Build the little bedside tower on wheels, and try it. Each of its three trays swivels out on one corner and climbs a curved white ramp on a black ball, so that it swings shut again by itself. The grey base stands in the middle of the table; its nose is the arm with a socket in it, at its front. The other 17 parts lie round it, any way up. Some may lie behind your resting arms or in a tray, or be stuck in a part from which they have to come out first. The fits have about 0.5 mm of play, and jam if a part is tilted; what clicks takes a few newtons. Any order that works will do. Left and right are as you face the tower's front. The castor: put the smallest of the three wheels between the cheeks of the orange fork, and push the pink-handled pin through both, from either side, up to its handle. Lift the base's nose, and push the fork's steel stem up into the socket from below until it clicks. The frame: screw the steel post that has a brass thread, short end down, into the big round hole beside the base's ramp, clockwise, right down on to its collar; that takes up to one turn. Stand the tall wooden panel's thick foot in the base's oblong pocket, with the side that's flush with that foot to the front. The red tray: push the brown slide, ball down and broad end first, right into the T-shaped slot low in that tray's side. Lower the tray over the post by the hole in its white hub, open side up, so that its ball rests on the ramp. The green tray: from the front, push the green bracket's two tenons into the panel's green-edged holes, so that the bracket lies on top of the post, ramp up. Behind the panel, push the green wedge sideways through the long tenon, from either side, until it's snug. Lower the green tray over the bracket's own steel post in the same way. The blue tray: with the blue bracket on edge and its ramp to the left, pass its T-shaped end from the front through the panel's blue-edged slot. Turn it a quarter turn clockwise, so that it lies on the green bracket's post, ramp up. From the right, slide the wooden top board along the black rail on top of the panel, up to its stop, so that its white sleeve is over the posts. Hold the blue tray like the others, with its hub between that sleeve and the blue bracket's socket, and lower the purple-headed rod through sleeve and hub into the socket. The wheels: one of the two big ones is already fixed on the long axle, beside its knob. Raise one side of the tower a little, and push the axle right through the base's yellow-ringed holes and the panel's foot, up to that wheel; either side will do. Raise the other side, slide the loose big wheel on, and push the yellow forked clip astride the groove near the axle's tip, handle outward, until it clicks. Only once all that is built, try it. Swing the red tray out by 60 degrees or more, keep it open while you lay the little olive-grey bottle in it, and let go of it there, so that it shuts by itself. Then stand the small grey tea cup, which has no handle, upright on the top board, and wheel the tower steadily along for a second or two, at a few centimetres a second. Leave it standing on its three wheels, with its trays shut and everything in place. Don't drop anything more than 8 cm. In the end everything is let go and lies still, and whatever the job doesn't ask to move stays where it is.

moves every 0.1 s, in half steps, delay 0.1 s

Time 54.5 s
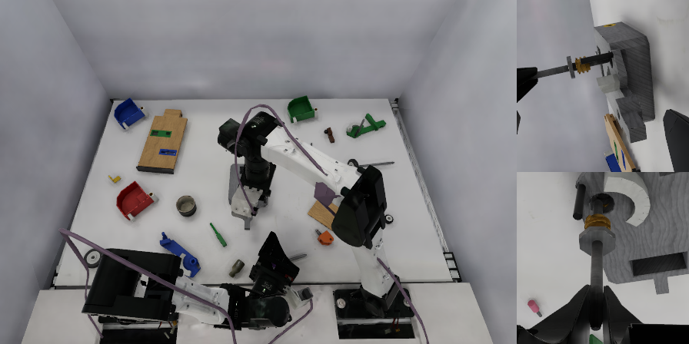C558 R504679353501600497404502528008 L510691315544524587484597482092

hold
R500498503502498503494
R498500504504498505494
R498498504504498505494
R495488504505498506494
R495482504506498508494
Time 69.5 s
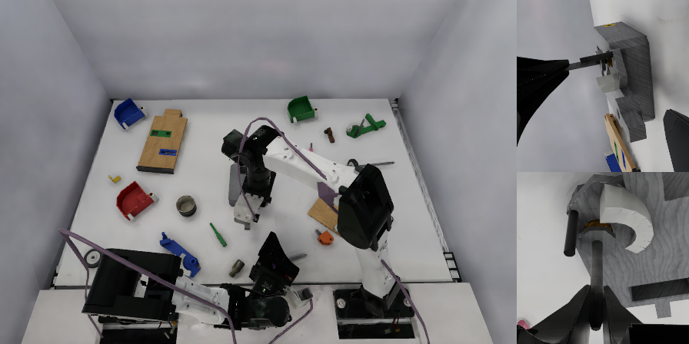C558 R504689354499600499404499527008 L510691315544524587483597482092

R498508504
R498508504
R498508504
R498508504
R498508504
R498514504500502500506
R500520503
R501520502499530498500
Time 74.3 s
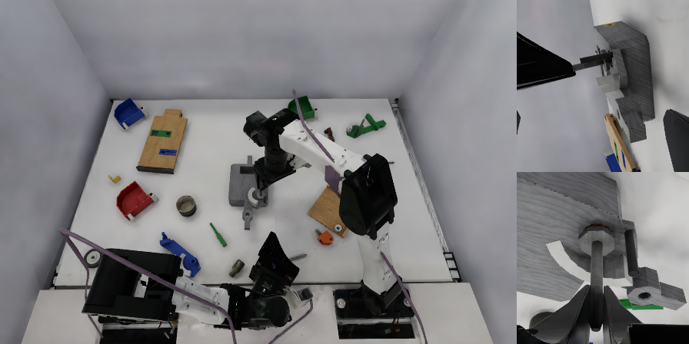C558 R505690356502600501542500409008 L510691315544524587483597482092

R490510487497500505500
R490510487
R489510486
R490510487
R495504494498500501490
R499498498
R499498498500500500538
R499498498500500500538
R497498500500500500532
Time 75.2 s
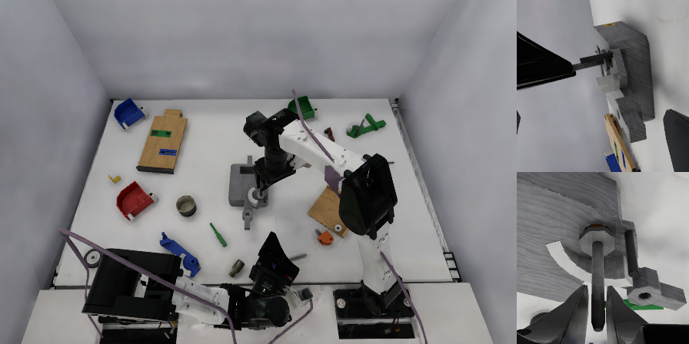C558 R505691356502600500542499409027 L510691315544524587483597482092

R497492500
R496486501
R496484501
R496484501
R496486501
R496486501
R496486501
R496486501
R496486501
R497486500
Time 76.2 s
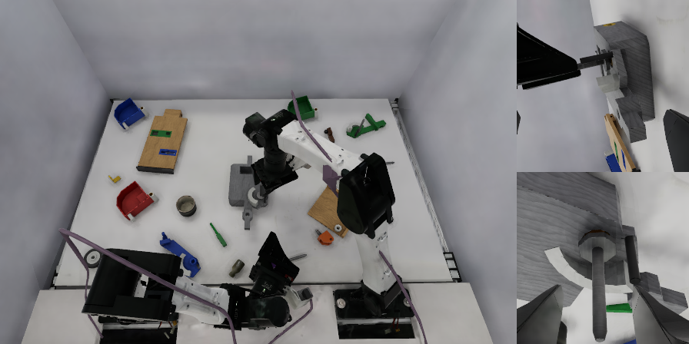C558 R505692356503600499542498409044 L510691315544524587483597482092

R497488500
R499488498
R499488498
R499490498
R499490498
R499490498
R499490498
R500490500
R499490498
R500490500
R500490500501456502500
R500490500501412502500
R502492499502374499500
R508504491498354494500
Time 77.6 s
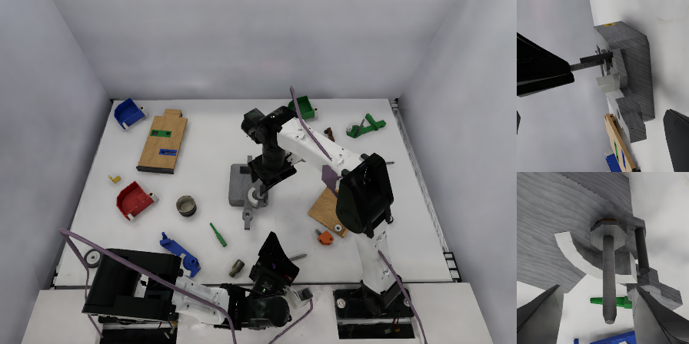C558 R503689358500600503558502419044 L510691315544524587483597482092

R516512485494344489500
R516510482496338488500
R516506482497334490500
R519504482497334490500
R519502488497332490500
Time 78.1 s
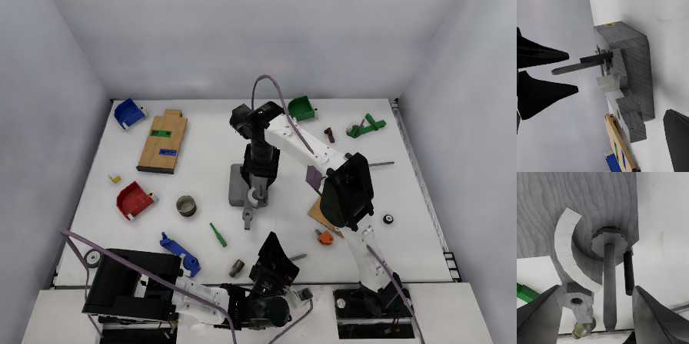C558 R502690357500600503600501493044 L510691315544524587483597482092

R519502495497334490500
R519504498497334490500
R517504499497334490500
R514504502497334492500
R512504503497334492500
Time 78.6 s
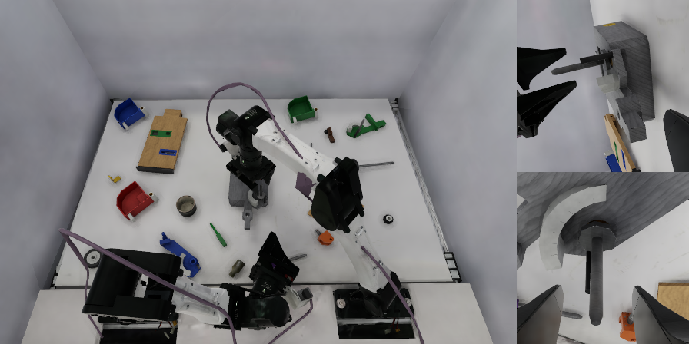C558 R503690356500600503564498577044 L510691315544524587483597482092

R514504502497334492500
R511496501498334494500
R503482508501334502500
R494470512502334509500
R491472512502334509500
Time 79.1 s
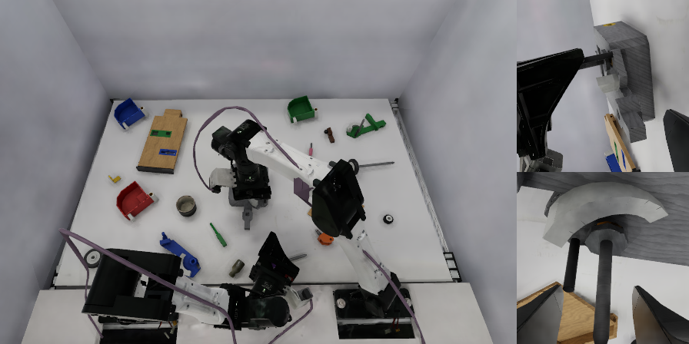C558 R506693354507600498475504597044 L510691315544524587483597482092

R490478513501334507500
R489486509502376506500
R488490504502418506500
R488490504502456506500
R493490501502474506500
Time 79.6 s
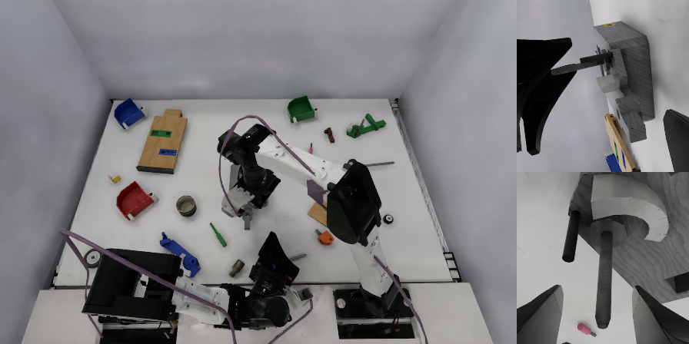C558 R506691356505600500417504555044 L510691315544524587483597482092

R498490497499484506500
R499490496499490506500
R502490493499492506500
R502490493499494506500
R502490493498494504500
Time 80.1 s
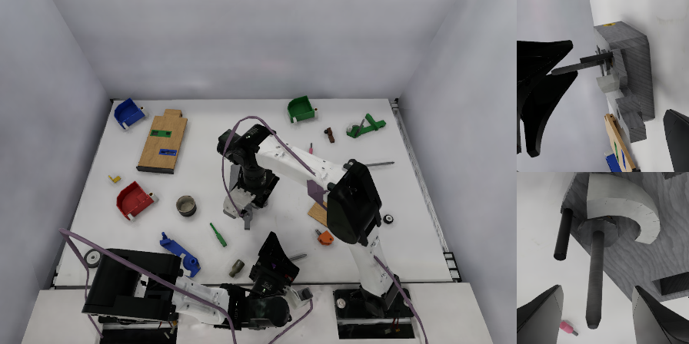C558 R505691357504600501413503550044 L510691315544524587483597482092

R502488493498494504500
R502488493499494506500
R501488494499494506500
R501488494499496506500
R502488493498496504500
R499488483499494506500
R496488475499492508500
R495488471499490508500
R492486471500490510500
R492484481500492510500
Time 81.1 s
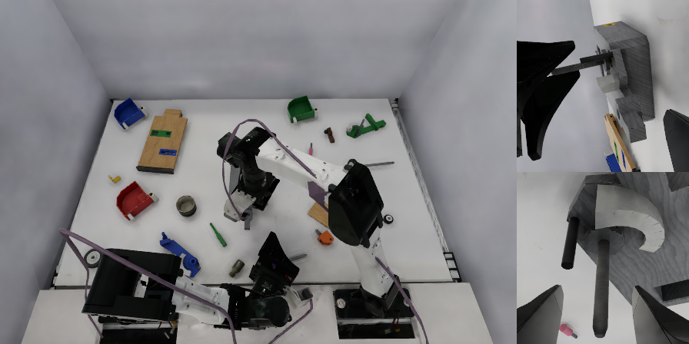C558 R505692355504600501412503548044 L510691315544524587483597482092

R496486485499494508500
R499490496499496506500
R501494502498498504500
R501494507498500501500
R500494510
R499496508498500501495
R503504500496500501495
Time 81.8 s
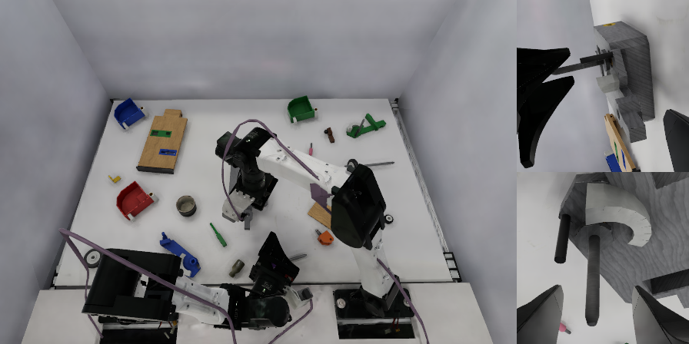C558 R503689355501600503412500547044 L510691315544524587483597482092

R508510497493500498492
R508510497493500498492
R508510497493500498492
R506508498494500499492
R506506498494500499492
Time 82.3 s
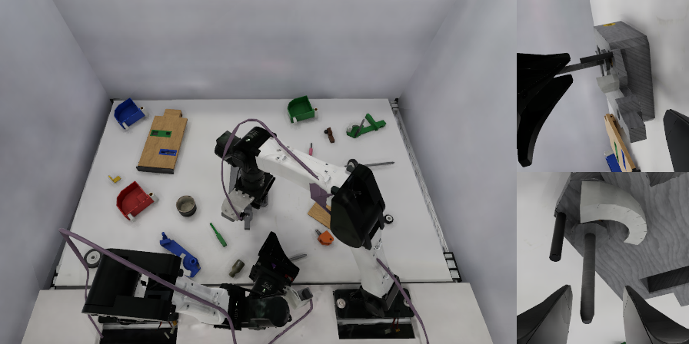C558 R503690355501600503412500547032 L510691315544524587483597482092

R506506498494500499492
R506506498496500498492
R506506498497500500492
R506504498497500500492
R506504498496500501495
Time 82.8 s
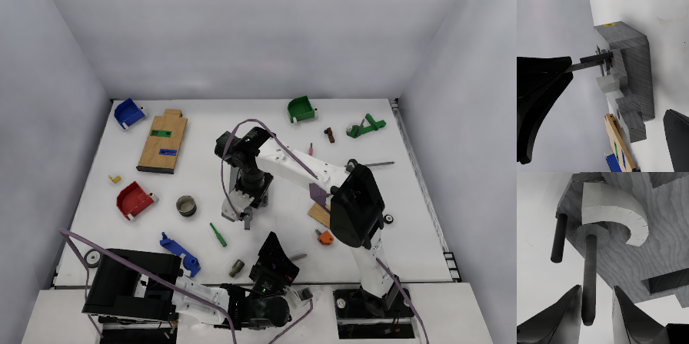C558 R503690355502600503412500547018 L510691315544524587483597482092

R506504498
R504504499
R504504499
R504504499
R504504499497500500495
R504504499497500500495
R506504501497500500494
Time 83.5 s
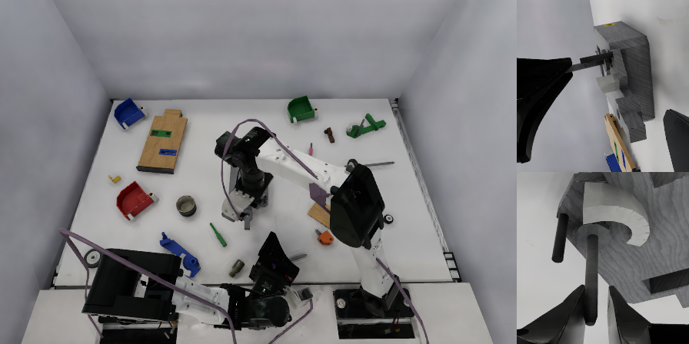C558 R503690355502600503412501547012 L510691315544524587483597482092

R503504500497500500495
R501504502497500502495
R501504502497500502495
R501504502497500502495
R501504502497500502495
R501504502497500502506
R501504502
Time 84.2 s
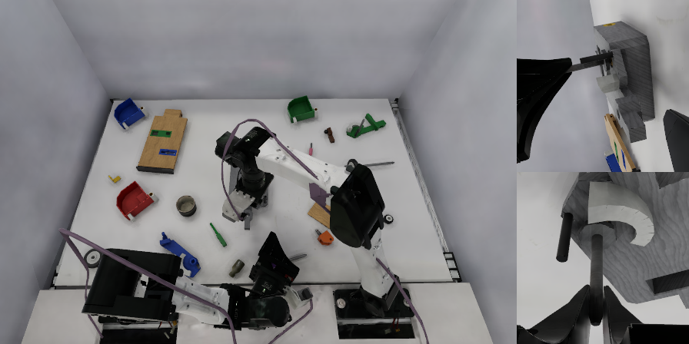C558 R503690355503600502412501547008 L510691315544524587483597482092

R501504502
R500504500
R500504500
R500504500
R500504500
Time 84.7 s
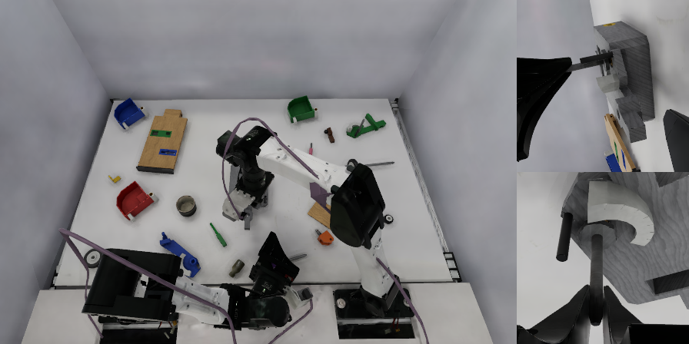C558 R504690355502600501412501548008 L510691315544524587483597482092

R500504500
R500504500
R500504500
R500504500
R500504500
R500504500
R500508500
R500512500
R500514500500528500500
R502512499500556500500
R502512499498584501500
R502512499498598501500
R502512496498606501500
R502512496498610501500
